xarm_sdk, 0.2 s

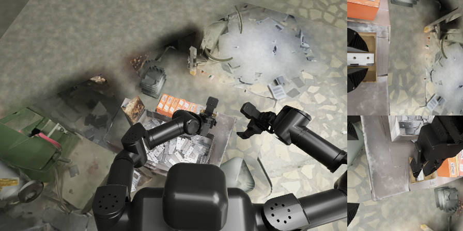R 423 -270 134, 22 36 -91, 87 -50 1, 91. L 507 -124 30, 49 -20 -85, -38 -93 0, 26. Camera 17 45 1310, 36 1 -93, 1 -100 -1
right.set_servo_cartesian([422.6, -269.5, 134.0, 179.4, -25.1, 60.3])
right.set_gripper_position(817)
left.set_servo_cartesian([507.3, -124.3, 30.2, 179.7, -31.7, -22.0])
left.set_gripper_position(238)

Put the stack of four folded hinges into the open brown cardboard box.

right.set_servo_cartesian([422.6, -269.8, 134.0, 179.4, -25.1, 60.3])
right.set_gripper_position(814)
left.set_servo_cartesian([507.4, -124.4, 30.3, 179.7, -31.7, -22.0])
left.set_gripper_position(338)
